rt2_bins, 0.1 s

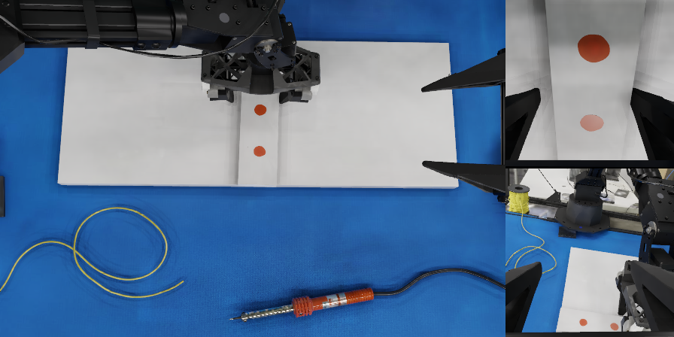R -7 -182 284, -2 100 -2, 98 2 18, 65. L 107 -12 39, 0 2 -100, 1 -100 -2, 65. Camera -150 4 771, 20 -2 -98, 2 -100 2

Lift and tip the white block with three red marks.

0 128 128 128 128 128 128 0 130 128 126 128 128 128 0
